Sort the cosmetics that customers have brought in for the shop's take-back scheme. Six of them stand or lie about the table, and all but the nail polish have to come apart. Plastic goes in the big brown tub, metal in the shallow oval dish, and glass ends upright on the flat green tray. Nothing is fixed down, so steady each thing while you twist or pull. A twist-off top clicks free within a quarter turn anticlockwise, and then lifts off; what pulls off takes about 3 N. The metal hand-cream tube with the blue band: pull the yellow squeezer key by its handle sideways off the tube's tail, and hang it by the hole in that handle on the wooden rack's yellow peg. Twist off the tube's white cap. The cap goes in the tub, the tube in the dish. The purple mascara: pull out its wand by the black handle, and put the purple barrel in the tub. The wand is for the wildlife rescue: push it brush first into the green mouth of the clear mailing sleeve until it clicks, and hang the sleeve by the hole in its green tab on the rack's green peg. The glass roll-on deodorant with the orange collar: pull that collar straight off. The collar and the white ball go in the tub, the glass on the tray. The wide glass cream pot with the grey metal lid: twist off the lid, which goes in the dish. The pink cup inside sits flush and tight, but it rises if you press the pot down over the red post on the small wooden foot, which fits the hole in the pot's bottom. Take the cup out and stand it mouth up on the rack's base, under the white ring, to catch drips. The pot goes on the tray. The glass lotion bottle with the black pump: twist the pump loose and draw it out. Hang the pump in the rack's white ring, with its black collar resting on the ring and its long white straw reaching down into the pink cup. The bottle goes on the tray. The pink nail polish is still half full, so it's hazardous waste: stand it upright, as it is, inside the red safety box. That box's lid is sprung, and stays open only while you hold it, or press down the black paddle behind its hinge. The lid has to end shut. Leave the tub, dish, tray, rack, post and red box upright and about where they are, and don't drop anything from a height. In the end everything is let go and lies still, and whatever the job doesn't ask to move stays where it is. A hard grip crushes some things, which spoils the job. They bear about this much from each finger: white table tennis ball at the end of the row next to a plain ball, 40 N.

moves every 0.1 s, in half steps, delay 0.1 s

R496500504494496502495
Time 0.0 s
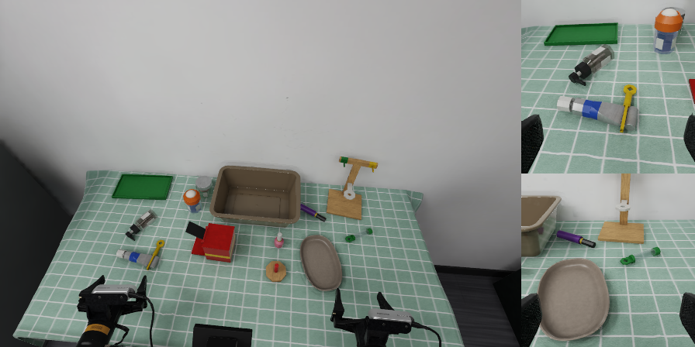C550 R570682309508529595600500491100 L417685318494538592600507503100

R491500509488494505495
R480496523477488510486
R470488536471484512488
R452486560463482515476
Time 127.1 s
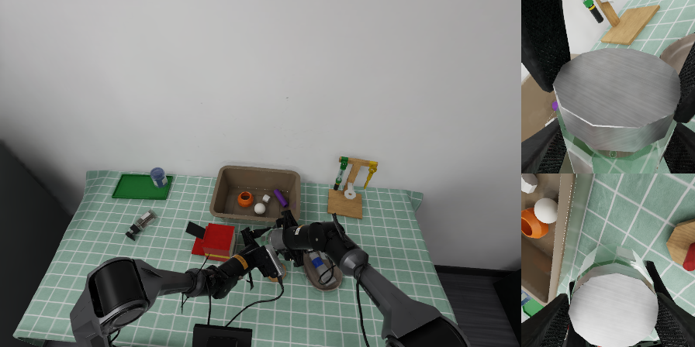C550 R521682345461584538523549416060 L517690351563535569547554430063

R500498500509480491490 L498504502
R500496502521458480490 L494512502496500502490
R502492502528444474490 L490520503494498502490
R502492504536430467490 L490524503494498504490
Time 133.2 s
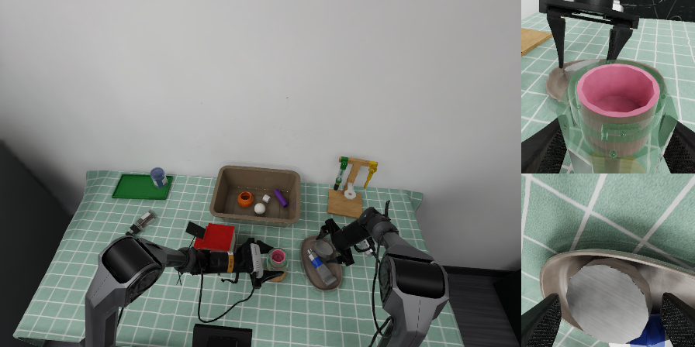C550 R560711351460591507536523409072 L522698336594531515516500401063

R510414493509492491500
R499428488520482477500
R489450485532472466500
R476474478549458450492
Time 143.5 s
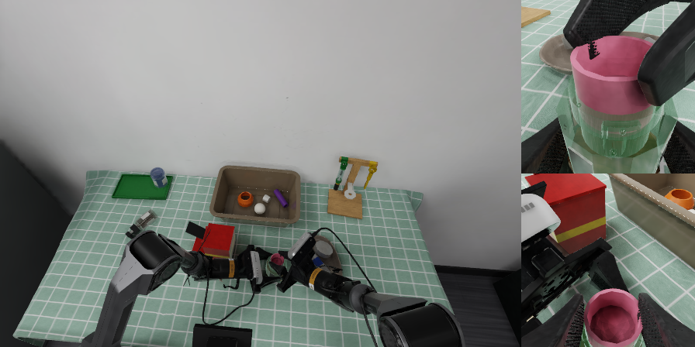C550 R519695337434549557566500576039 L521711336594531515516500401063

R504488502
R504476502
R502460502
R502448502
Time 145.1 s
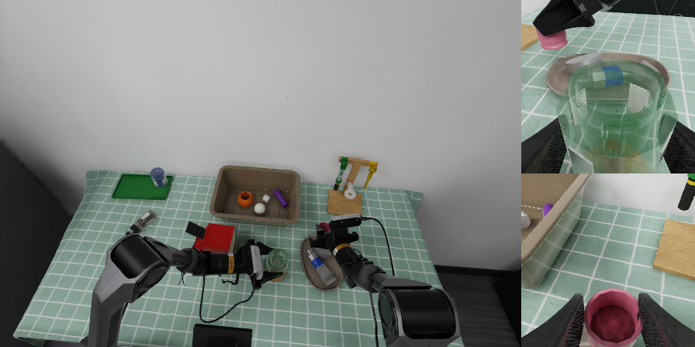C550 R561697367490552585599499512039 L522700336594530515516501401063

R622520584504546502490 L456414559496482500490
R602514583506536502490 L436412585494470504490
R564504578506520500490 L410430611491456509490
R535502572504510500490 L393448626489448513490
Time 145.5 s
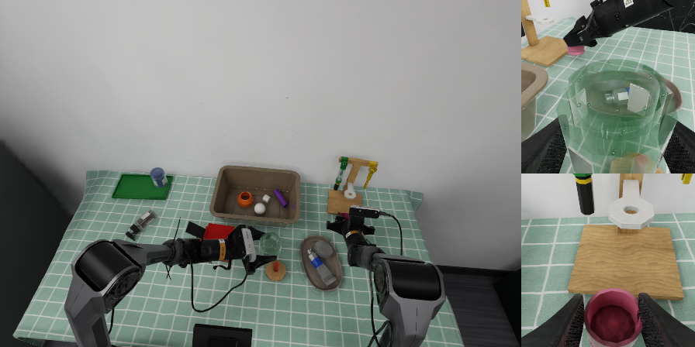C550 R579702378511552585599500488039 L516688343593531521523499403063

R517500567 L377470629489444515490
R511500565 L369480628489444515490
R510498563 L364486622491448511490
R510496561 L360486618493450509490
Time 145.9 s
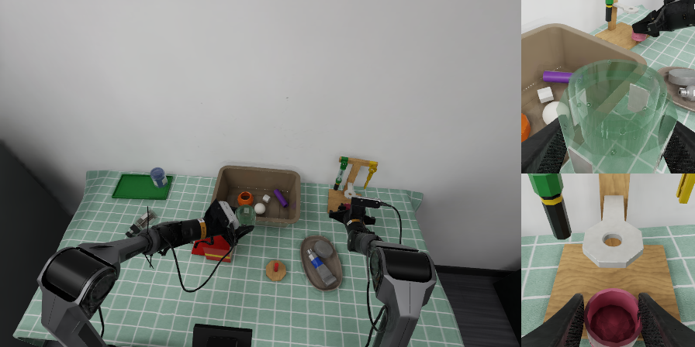C550 R585704390514551585599500483039 L494682365578541547553496415063

R507498548 L356486614496452506490
R503500536 L353488611498452504490
R500498522 L351490605500454504490
R499492514 L347498603500456502490
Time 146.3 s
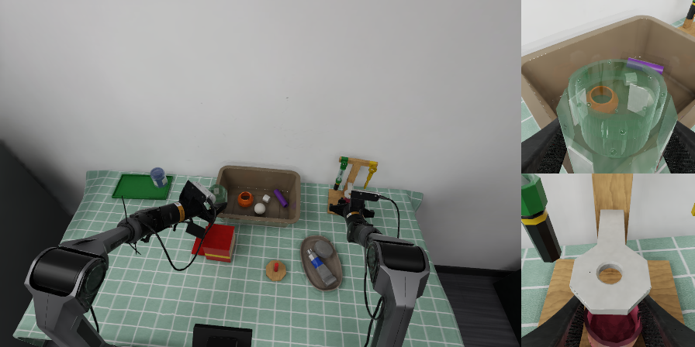C550 R586706397515551585598501483039 L470681382563544564573496432063

R496494506 L340506597500458502490
R496494504 L338508592500458502490
R496492504 L334508586502458500490
R496494504 L333508582506458500490
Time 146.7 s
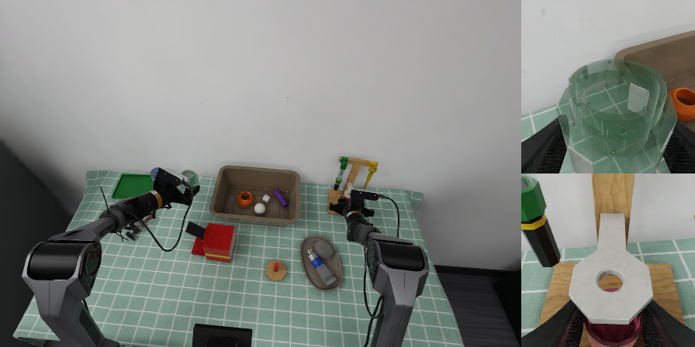C550 R586706398515551585598500483039 L445681396547544577586496450063

R498494504 L331510578508460499490
R498494504 L329508574510460499490
R498494504 L327508570514462497490
R498494502 L326506566516462497490
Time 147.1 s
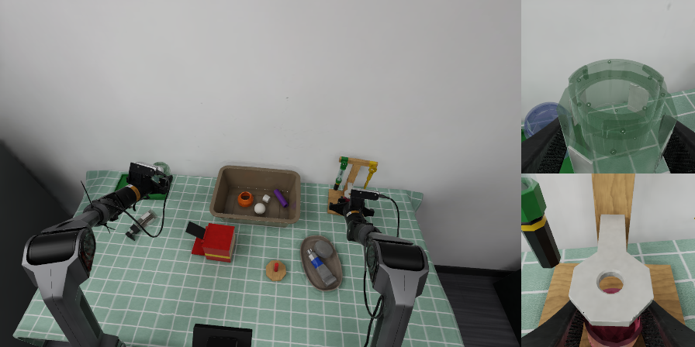C550 R586706398515551585598501483039 L418685408529542586595497469063

R498496502 L332518564516466497490
L338530564516468499490
L358550560516474501490
L376562557514476503490
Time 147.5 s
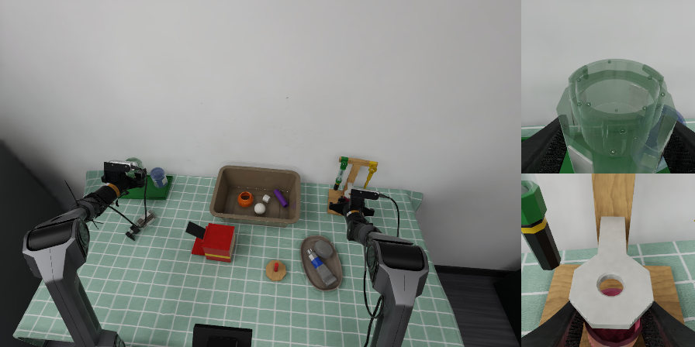C550 R586706398515551585598501483039 L391691417513536592599498487063

L415564544512484503490
L446560532510490501490
L473550520508496501490
L489542515508498501490
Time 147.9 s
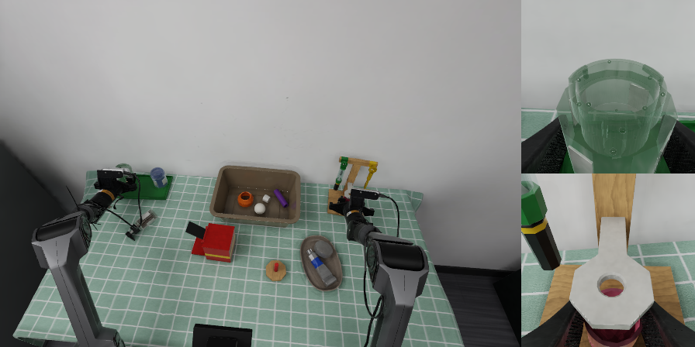C550 R586706398515551585599500483039 L378705422504534594600500495063

L493528513508498501490
L493518511508498499490
L495502512508498499490
L497490512506498500490
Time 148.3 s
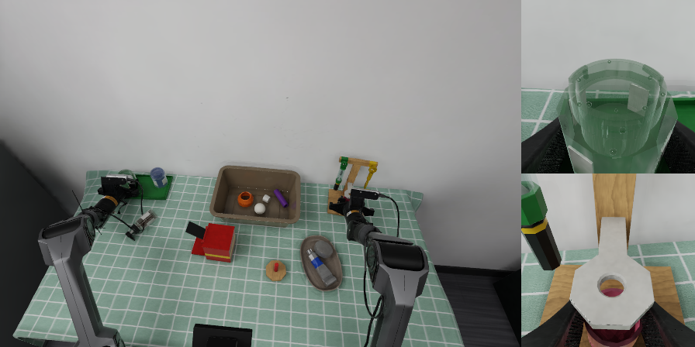C550 R586706399514551585599500483039 L377712423504533594600500496063

L497490508
L497490508
L497490508
L497490508
L496490506
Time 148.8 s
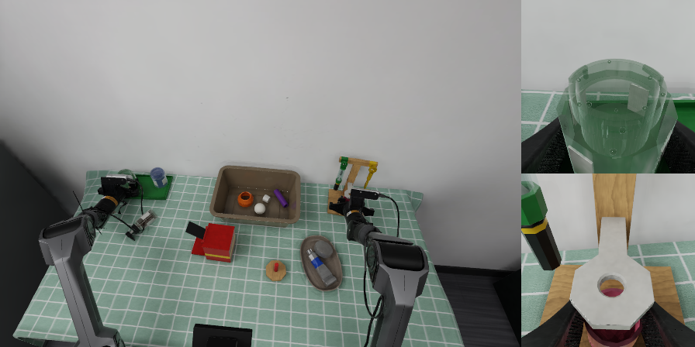C550 R586706399514551585599500483039 L377712423504532595600500496063

L496492504
L498496502
hold
hold
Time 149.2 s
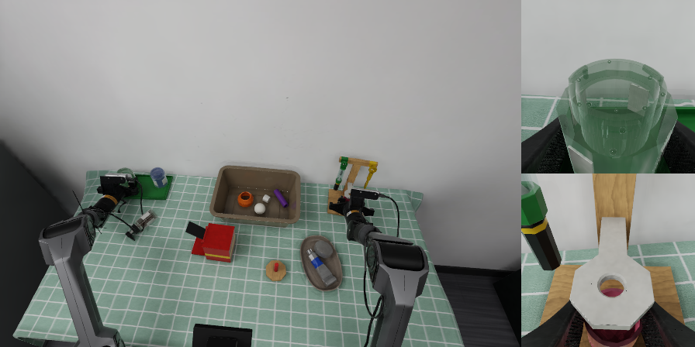C550 R586706399514551585599500483039 L376711424503531595600500497063

hold
R500500500502500500514 L500500500500500500514
R500500500502500500512 L500500500500500500513
R500498500502500500510 L500500500500500500511
L500510496
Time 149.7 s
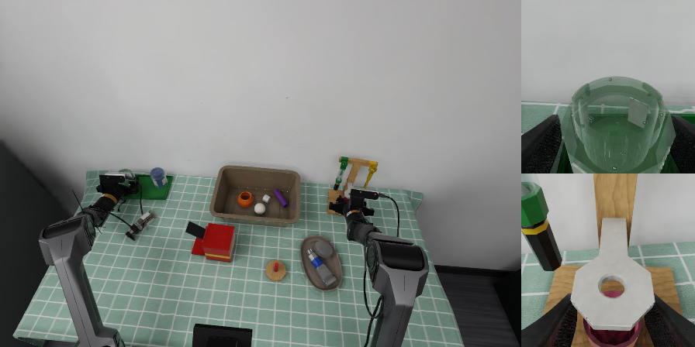C550 R586706399514551585599500483050 L376709425503529596600501497074

L502516494
L502516494
R497498480 L503504482
R493494460 L502490468
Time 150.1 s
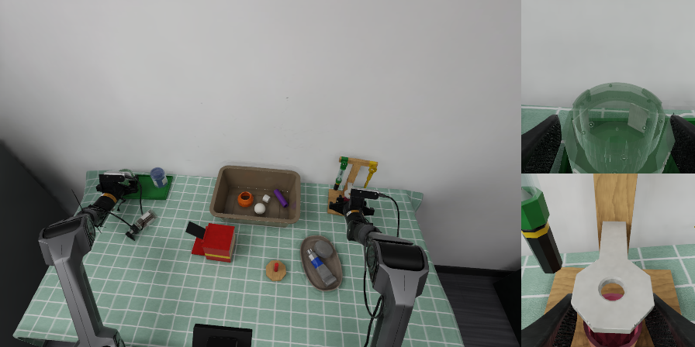C550 R586705399515550585599500483050 L376709424503529596600500497074

R489478431 L501456452496500500500
R486464411498500500500 L498426442496502500500
R461446406498492494500 L496420442498496494500
R440438410495484488500 L498430446495492488500
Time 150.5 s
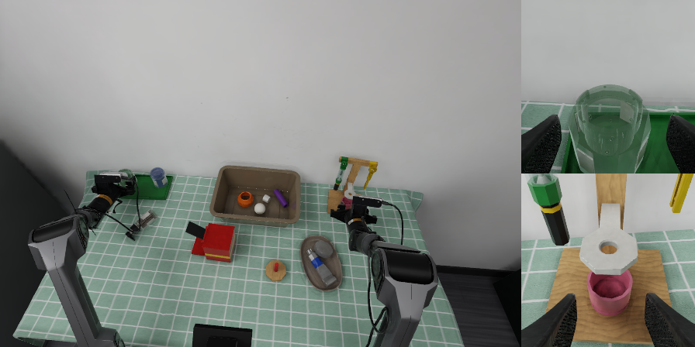C550 R584701387514551585599500483050 L377701417503530595600500497074

R408428414495470480500 L499466458490476471500
R390428416492462474500 L500496468483462457500
R378430412490456473500 L500520470477444435500
R374432413490452471500 L508530471474430420500
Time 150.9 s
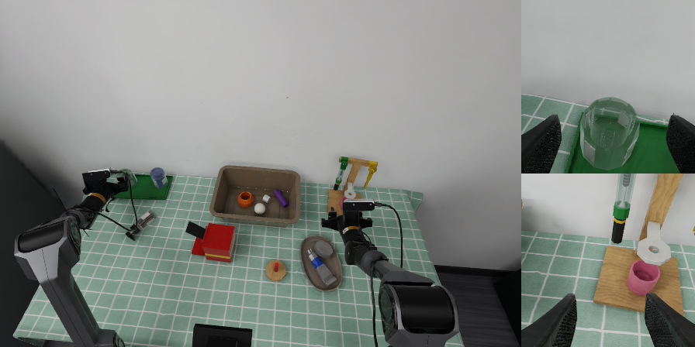C550 R569687374505549587599489500050 L376693411495534594598485511074

R373432411492448472500 L514532465474422410500
R373434409494444474500 L515532457473418408500
R375434407496440478500 L520530446471418406495
R375436405498438478500 L526526440471418404495
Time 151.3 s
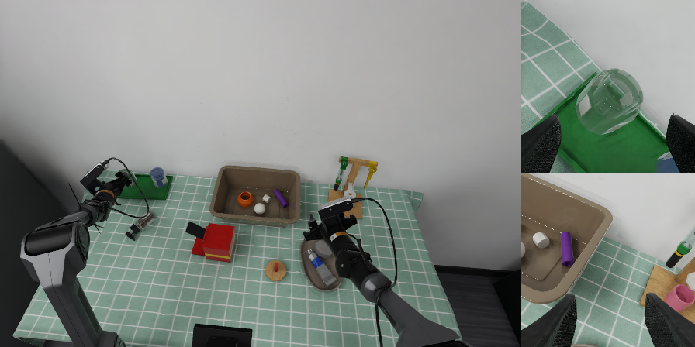C550 R548672361487549586592474529050 L378697406477553582568449552074

R375436403501436480500 L533520433473420400500
R375430405505432482500 L539510429475422400500
R386432412509434483500 L549506422473426400500
R392436417507436487500 L556502418473430400500
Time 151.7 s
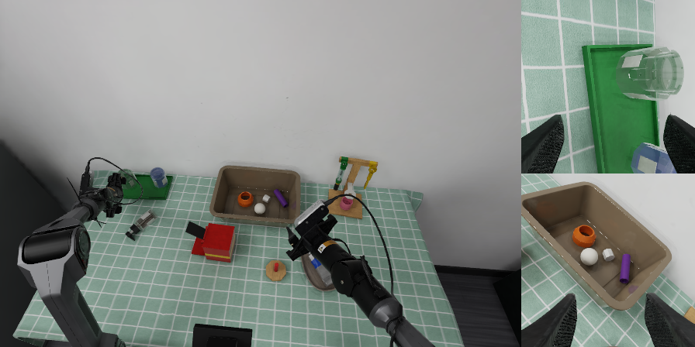C550 R528660347463549579573463558050 L383699395480576562505438578070

R415452434506450494500 L564500415469432400500
R436464448504462496500 L564498415467434400500
R464482468500478498500 L569504425466442410500
R479492481498488500500 L572512435468446418500
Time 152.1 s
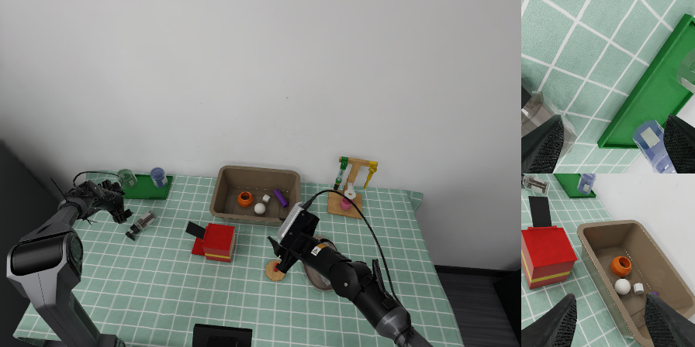C550 R516653337446548569554457572050 L394699382504589545447464577070

R489498489496494500500 L561512452474458438500
R491498491 L549514460479468453500
R493498492 L530512472484482471500
R493498492 L517508481489492485500
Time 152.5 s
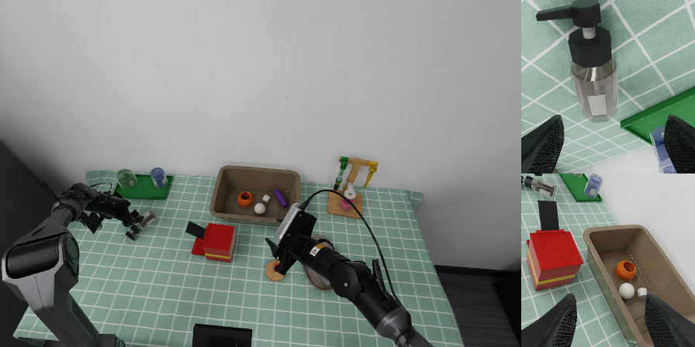C550 R515652336444548568552457574050 L402700376524589538423493564070

R496500494 L507506485493496492500
R498500496 L505506488494498494500
L503506490496498494500
L503506490496500496500
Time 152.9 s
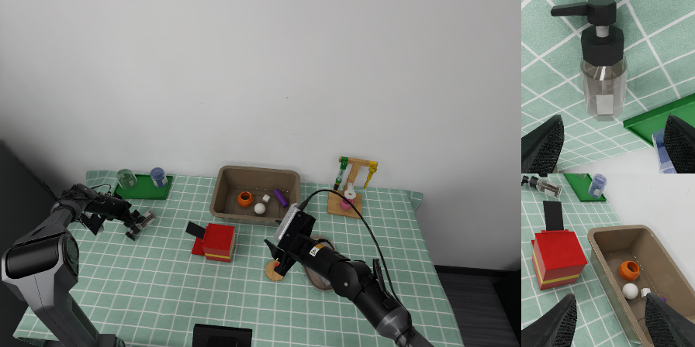C550 R514652336443549566551458575050 L403700375525589537422496562070

L503506490
L503504492
L502502496
hold
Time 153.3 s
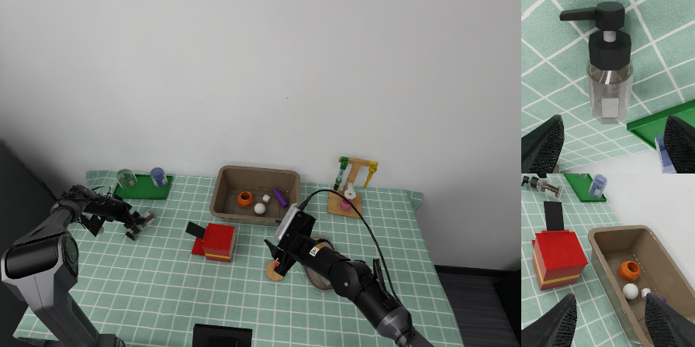C550 R514652336443549566551458575050 L404701374527589536422498562070

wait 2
L507520508
L511538515498500500500
L518562523
L524580530
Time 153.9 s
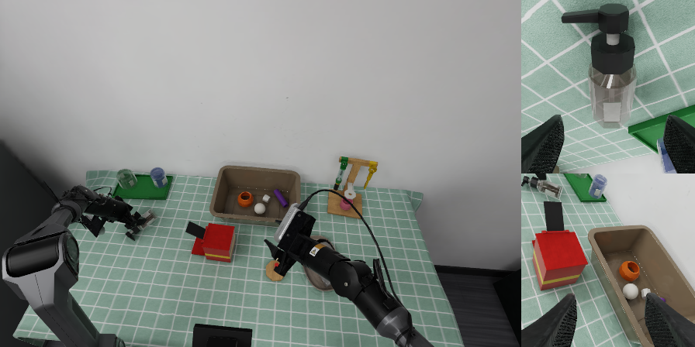C550 R514652336443549566551458575050 L404703375527590535421500562070

L522574531
L520562527
L511538517
L507520510
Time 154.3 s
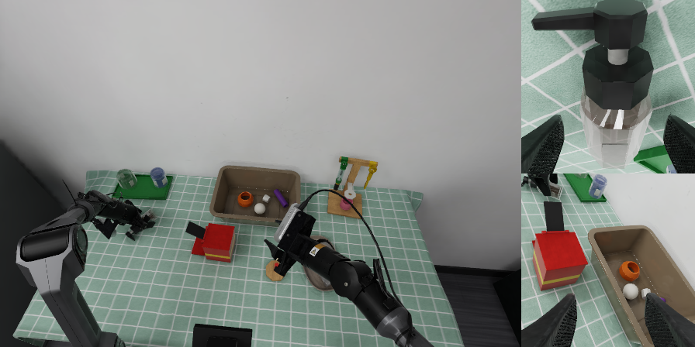C550 R514652336443549566551458575050 L407713378528590534421501562070

L504510506
L504508506
L504508504
L504508504
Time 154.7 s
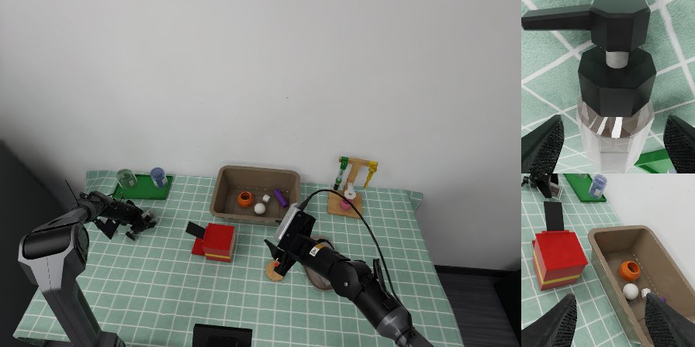C550 R514652336443549566551458575050 L408714379528590535421501561070

L502508504
L502506502
hold
hold
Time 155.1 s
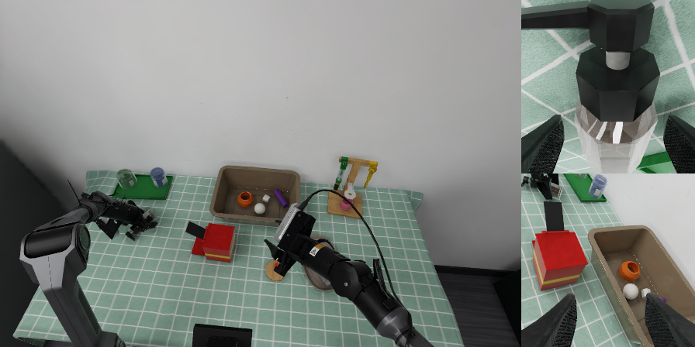C550 R514652336443549566551458575050 L408715379527590535421500562070

hold
hold
L500500500500500500460
L500500500500500500460
L500500500500500500460
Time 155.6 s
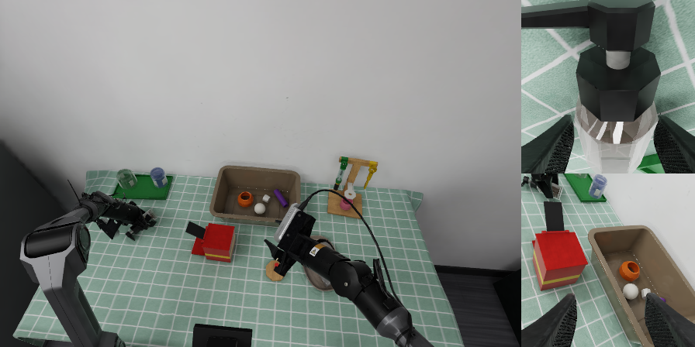C550 R514652336443549566551458575050 L408715379527590535421500562048

L500500500500500500460
L500500500500500500460
L500500500500500500460
L498478502
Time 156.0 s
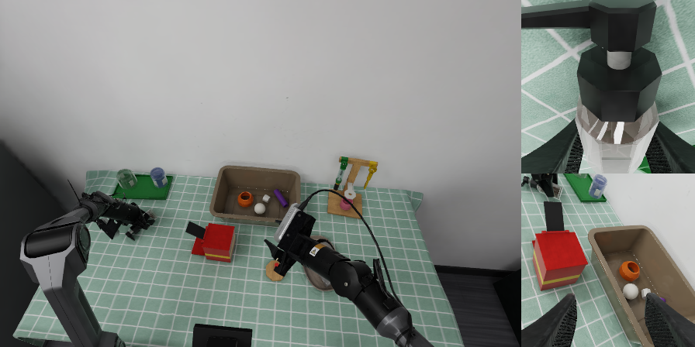C550 R514652336443549566551458575050 L408715379527590535421500562040

L498456502
L498420504502498500490
L498386506
L511384509513514515490
L523400508520528527490
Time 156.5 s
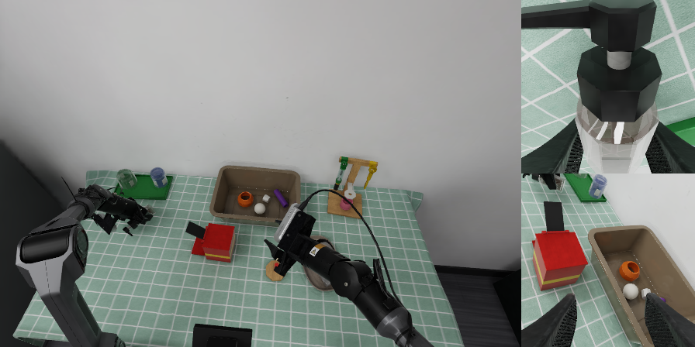C550 R514652336443549566551458575050 L408706380527590535421500561040

L545428511529552546490
L561446516538570561490
L572456521547584573490
L576456525552590581490
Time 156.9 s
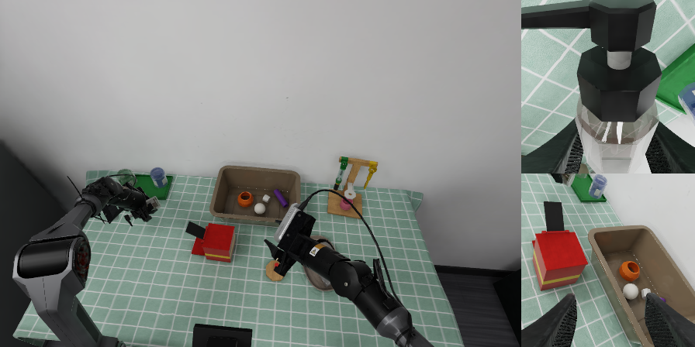C550 R514652336443549566551458575050 L417696381517589541445474579040

L578452527556594582490
L580448526560596582490
L582446526562596582490
L586446526564596580490
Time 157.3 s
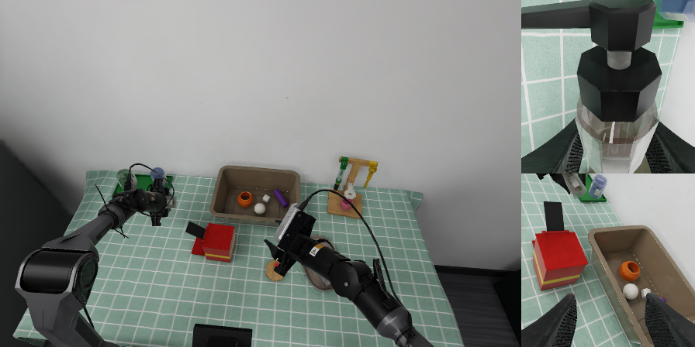C550 R514652336443549566551458575050 L431693383508581558508441581040

L590442524566596580490
L592440520566596578490
L595438515567594575490
L601438509569594573490
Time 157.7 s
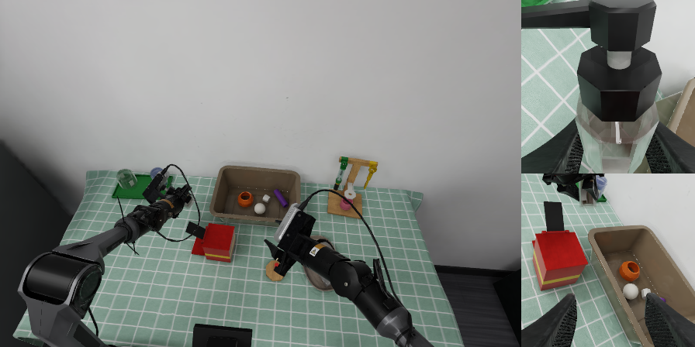C550 R514652336443549566551458575050 L445690386513565575568439541040

L610432498573594567490
L621432485573594563490
L638436460574592553490
L648442439575588543490
